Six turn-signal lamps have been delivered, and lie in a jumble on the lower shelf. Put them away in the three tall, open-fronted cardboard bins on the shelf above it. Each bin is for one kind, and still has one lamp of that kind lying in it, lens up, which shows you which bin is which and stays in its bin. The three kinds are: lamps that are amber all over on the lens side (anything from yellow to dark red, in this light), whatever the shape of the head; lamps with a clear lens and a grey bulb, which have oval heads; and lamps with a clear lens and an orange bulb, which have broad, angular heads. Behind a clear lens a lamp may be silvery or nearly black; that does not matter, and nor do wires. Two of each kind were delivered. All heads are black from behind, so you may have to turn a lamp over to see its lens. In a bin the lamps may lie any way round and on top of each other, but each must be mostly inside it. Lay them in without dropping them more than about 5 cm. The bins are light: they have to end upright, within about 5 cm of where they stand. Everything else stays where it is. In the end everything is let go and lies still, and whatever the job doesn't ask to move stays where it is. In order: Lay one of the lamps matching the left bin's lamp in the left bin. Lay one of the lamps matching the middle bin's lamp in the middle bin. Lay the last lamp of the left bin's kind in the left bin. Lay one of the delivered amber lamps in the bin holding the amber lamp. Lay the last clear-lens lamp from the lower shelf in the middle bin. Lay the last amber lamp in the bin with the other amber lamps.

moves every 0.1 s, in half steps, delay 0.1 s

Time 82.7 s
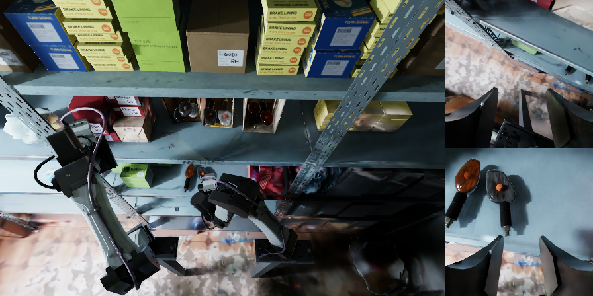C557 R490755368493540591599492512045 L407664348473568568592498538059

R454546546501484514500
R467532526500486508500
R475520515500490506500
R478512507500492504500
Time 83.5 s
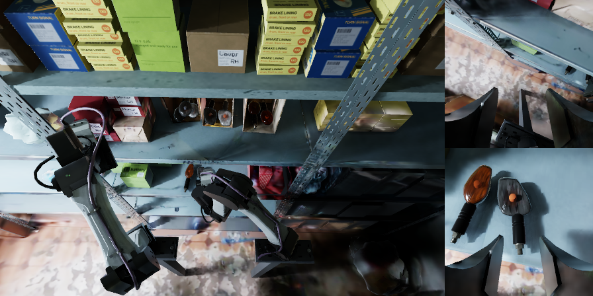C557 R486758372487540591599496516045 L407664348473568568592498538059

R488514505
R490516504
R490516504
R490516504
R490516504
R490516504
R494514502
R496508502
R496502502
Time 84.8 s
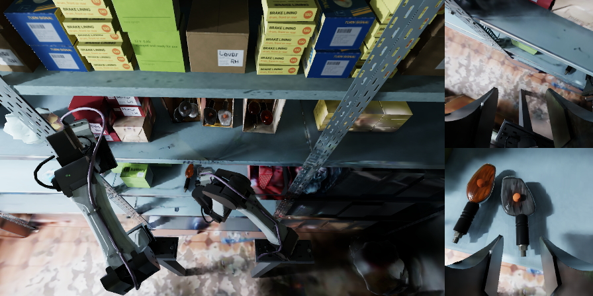C557 R485760372485540590598497518045 L407664348473568568592498538059

hold
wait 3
R501520512500496500500
R501542524500494500500
R498562534500494500500
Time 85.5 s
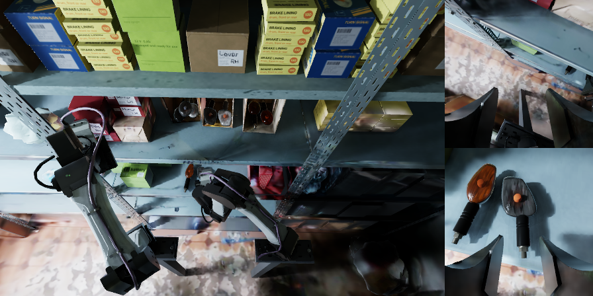C557 R486764375484540590598496519045 L407664348473568568592498538059

R494566536
R483548529
R483530523502496504500
R487510513
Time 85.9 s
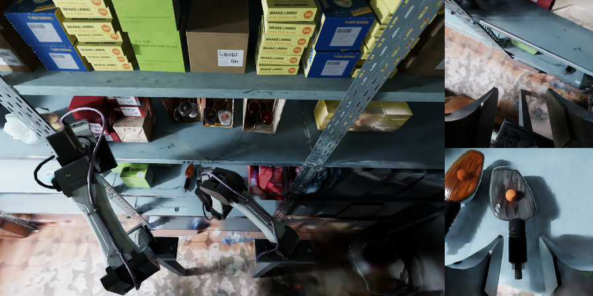C557 R485774379484541590598496520045 L407664348473568568592498538059

R492502506
R496498500500498502460
R498498498500498500460
R498500498500498500472
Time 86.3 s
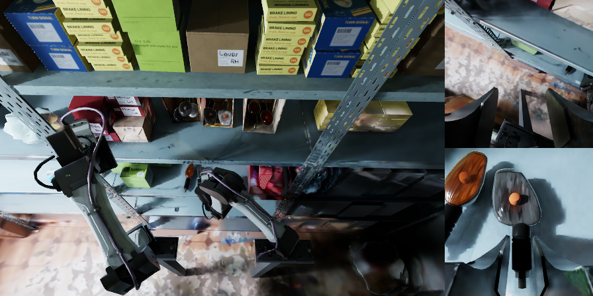C557 R485774380483540590598497520022 L407664348473568568592498538059

R500500498500498500478
R500500498500500500478
R500500498500500500478
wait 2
R500482498
R500466496
R500442496
R500418494
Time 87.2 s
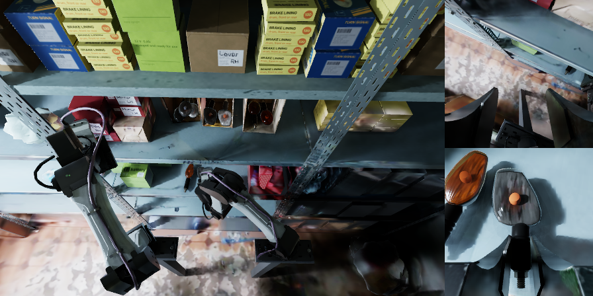C557 R486773379483541589598496521023 L407664348473568568592498538059

R492402498
R486398503504500506490
R490426502
R498458496
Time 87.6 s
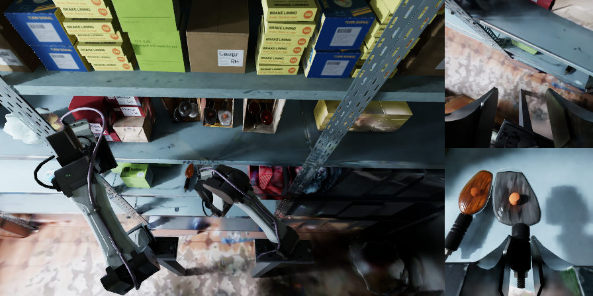C557 R484761380482539590598498521023 L407664348473568568592498538059

R502480494
R502482492
R502478494
R500478496
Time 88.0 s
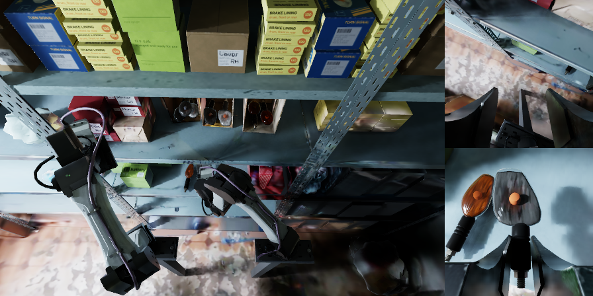C557 R485762380482540590598497521023 L407664348473568568592498538059

R500476496
R498476496
R498476496
R498476496
R498476496
R498476496
R496474500
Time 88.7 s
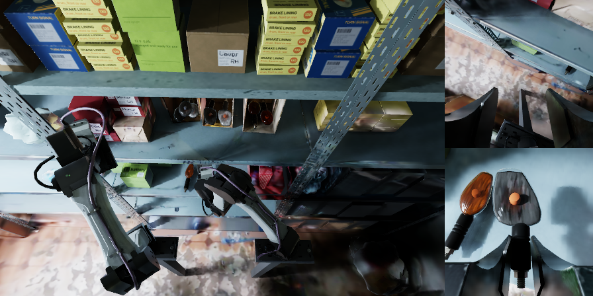C557 R486762379483541589598496521023 L407664348473568568592498538059

R494476504
R496484504
R500494500
hold
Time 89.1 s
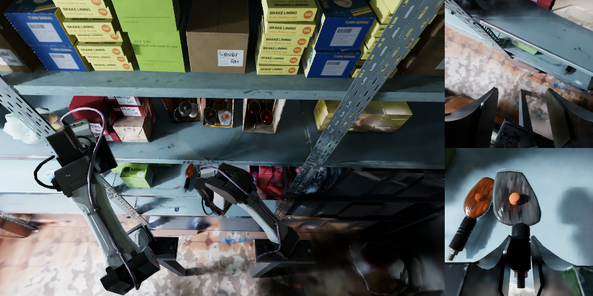C557 R485759379483541590598497521023 L407664348473568568592498538059

hold
R500496500
hold
R500496500
R500496500
R500496500
R500496500
R500496500
R497478478
R494462456502502498490
R490440428506502496490
R486428413508504498490
R495420404508506496490
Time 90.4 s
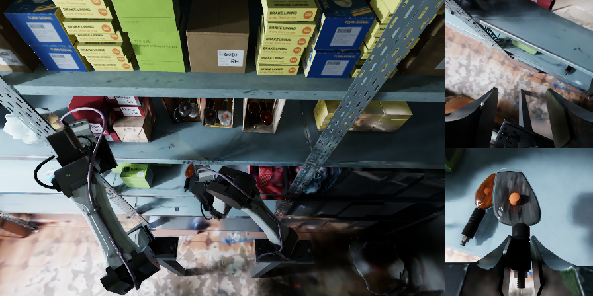C557 R482750369480539590597495523023 L407664348473568568592498538059

R505418404508508496490
R515414409510508494490
R522414413510508494490
R526412419508508492490
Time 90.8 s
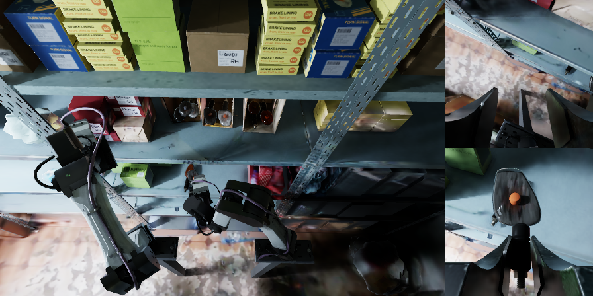C557 R479730351477532592597497526023 L407664348473568568592498538059

R530410424508508492490
R535404432507508490490
R539404438507508488490
R544400454505508486490
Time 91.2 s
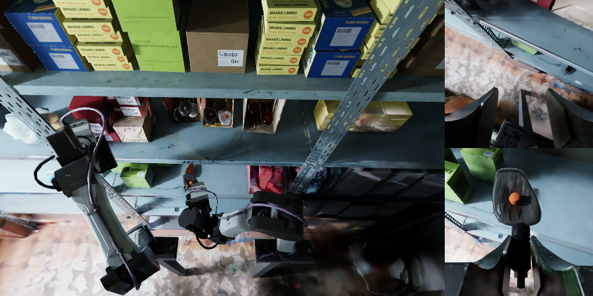C557 R479714339474529592596499527023 L407664348473568568592498538059

R538388468507510488490
R540382496505516488490
R547384514503520486490
R556400543499528480490
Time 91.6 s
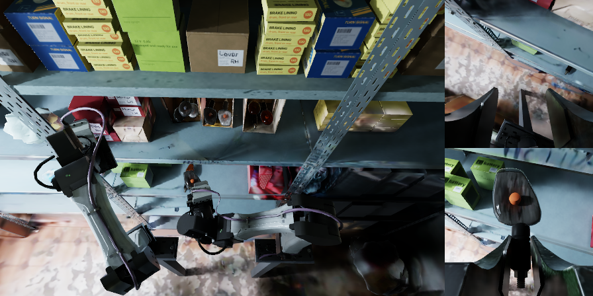C557 R482693335476526593597502525023 L407664348473568568592498538059

R565414565495532476490
R571434593489538475490
R569448601481536475490
R553462605475532479490
